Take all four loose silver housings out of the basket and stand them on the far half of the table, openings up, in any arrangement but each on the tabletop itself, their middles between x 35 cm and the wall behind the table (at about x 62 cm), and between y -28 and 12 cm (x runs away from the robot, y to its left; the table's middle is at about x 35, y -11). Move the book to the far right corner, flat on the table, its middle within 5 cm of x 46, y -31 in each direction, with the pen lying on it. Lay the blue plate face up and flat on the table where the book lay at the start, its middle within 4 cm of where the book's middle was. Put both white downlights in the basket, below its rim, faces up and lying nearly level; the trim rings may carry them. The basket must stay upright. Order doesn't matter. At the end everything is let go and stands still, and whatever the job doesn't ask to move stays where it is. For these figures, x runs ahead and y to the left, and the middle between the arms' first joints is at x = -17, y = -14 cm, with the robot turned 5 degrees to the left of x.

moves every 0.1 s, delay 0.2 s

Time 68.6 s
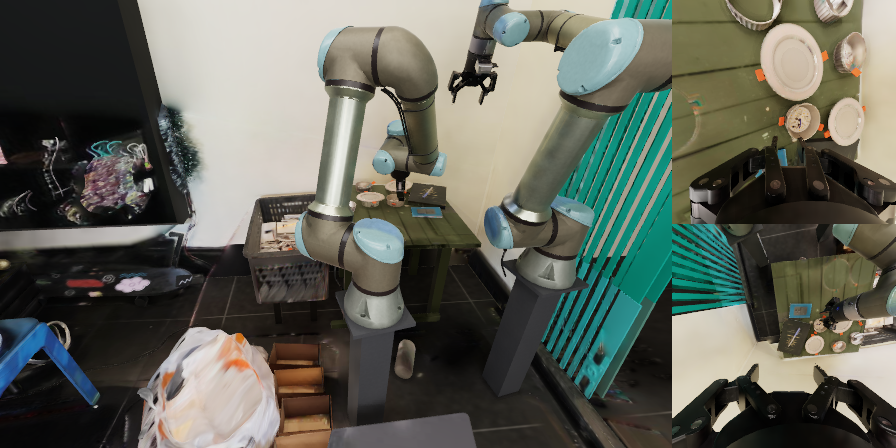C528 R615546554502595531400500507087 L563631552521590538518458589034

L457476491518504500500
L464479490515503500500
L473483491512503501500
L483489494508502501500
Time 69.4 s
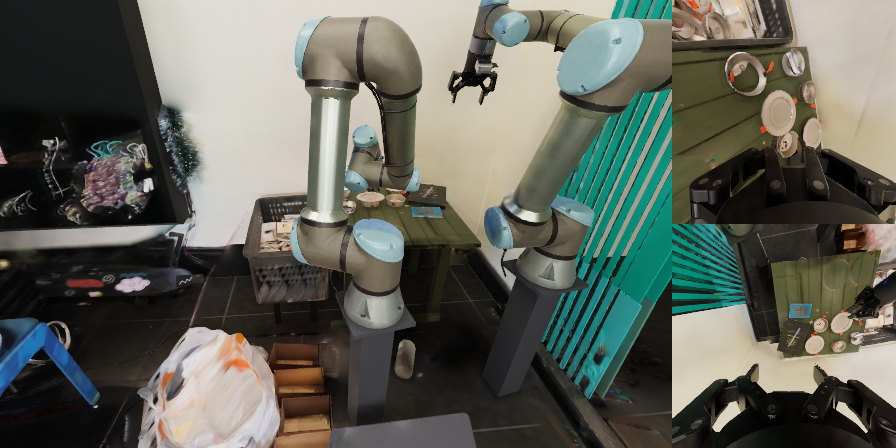C528 R615546554502595531400500507087 L542619548525575561524434571034

hold
L499502501501500499500
L495507503502501499500
L489514504505502498500
L483519505507503498500
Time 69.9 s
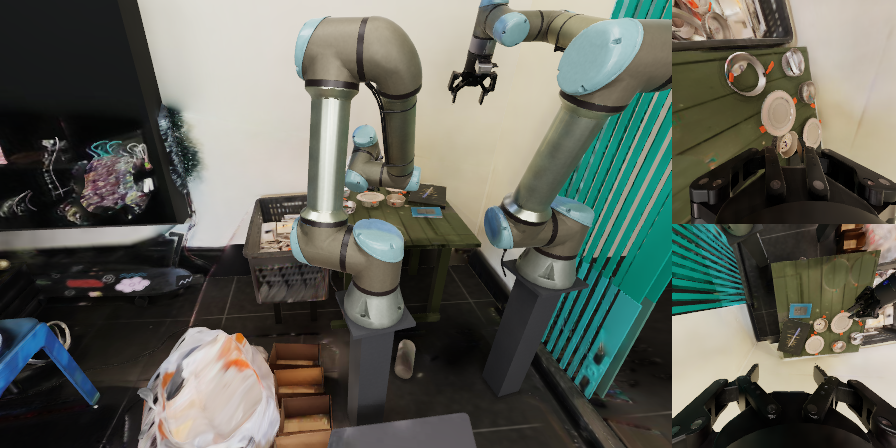C528 R615546554502595531400500507087 L542620549525574562524433570034

L479522503508503497500
L477521501508503498500
L478520497508503498500
L482515496507503499500
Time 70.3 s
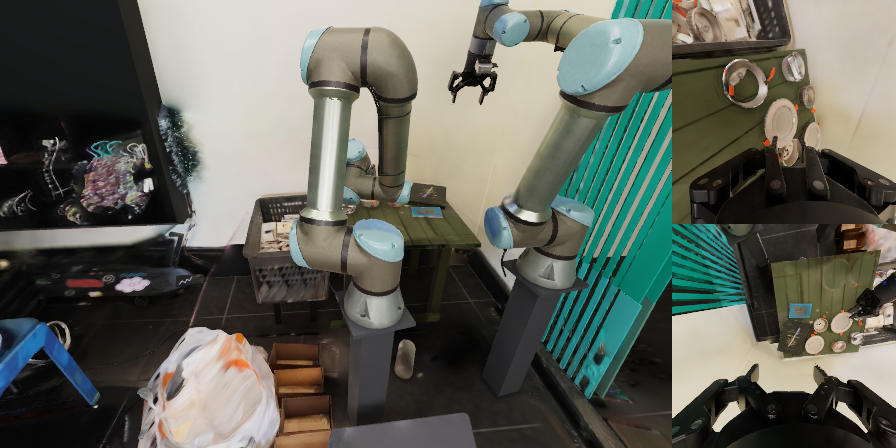C528 R615546554502595531400500507087 L534628550530566569524425561034

L488510496505502500500
L495504498
L499502499
hold
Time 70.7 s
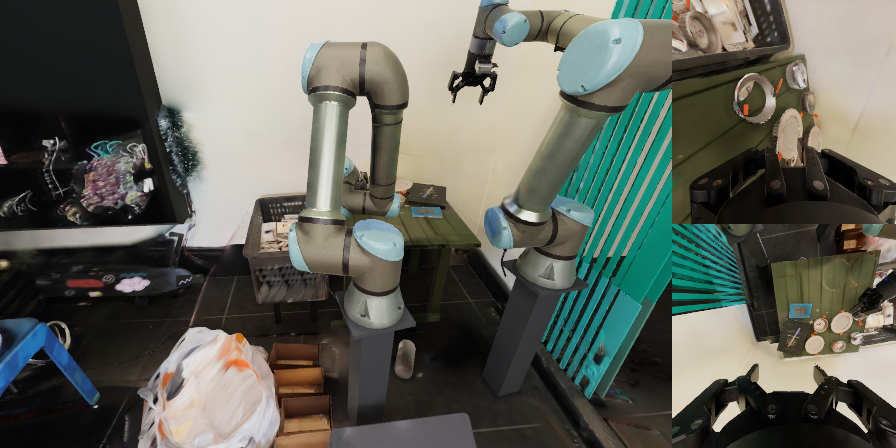C528 R615546554502595531400500507087 L530631549532562572526421556034

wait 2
L502505502
L504510505
L506513508
L506511507
